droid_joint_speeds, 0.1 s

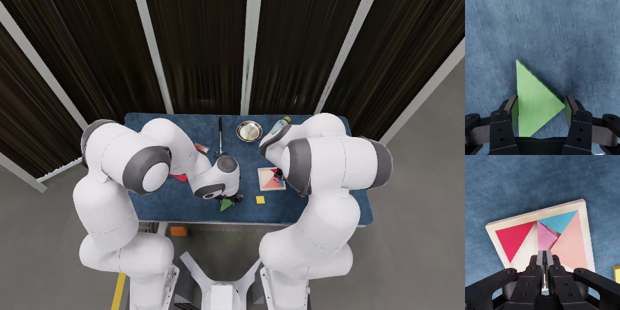R joints -5 6 4 -154 36 159 20, 404 -248 53, 4 22 -97, -98 18 0, 1. L joints -4 14 -33 -155 31 165 -102, 283 -25 21, 0 0 -100, -17 -98 0, 45. Camera -169 -37 1127, 53 -1 -85, 1 -100 1

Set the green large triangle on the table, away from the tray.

[0.00, 0.00, 0.00, 0.00, 0.00, 0.00, 0.00, 1.00, -0.01, 0.00, 0.01, 0.00, 0.00, 0.01, 0.00, 0.87]
